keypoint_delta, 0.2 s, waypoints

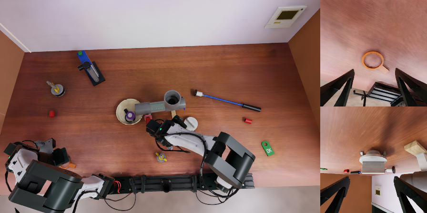R 118 828 213, 52 71 47, -67 0 74, 79. L -461 855 53, 1 100 0, 88 -1 48, 79. Camera 903, -1 94 35, 100 1 0

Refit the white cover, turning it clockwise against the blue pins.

R500500500503500497497500503 L499516498494500499502499504
